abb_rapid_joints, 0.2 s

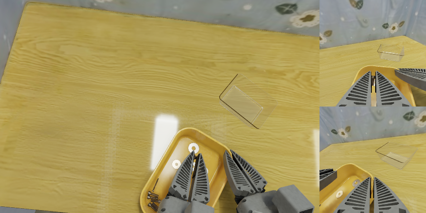R joints -124 2 -5 -157 5 -49 5, 376 -127 59, 81 22 -54, 12 -97 -23, 7. L joints 102 19 41 -158 -1 61 24, 372 -29 103, 81 -31 -50, -40 -91 -7, 10. Camera 341 87 655, 28 -7 -96, -5 -100 6
T_ROB_R: MoveAbsJ [-123.9,1.9,-4.9,-157.5,5.4,-48.7,5.2], vmax, fine, tool0;
T_ROB_R: g_MoveTo 6.8;
T_ROB_L: MoveAbsJ [102.2,19.4,40.6,-157.5,-0.7,60.5,24.0], vmax, fine, tool0;
T_ROB_L: g_MoveTo 10.0;

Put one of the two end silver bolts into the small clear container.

T_ROB_R: g_MoveTo 2.0;
T_ROB_L: MoveAbsJ [96.3,16.8,39.8,-154.2,-2.8,63.0,20.4], vmax, fine, tool0;
T_ROB_L: g_MoveTo 4.9;
